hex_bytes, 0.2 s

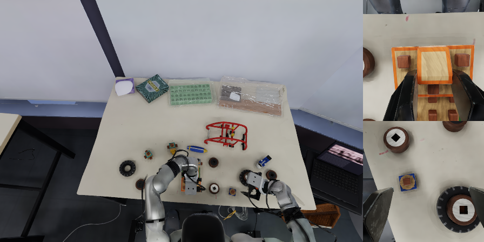R 293 910 163, -54 79 28, 43 -3 90, 80. L 43 950 165, 1 95 -30, -100 3 5, 31. Camera 1021, 0 88 48, 100 0 0

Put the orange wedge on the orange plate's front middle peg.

8008008008008008000007FC8078087ED8017FAC8E
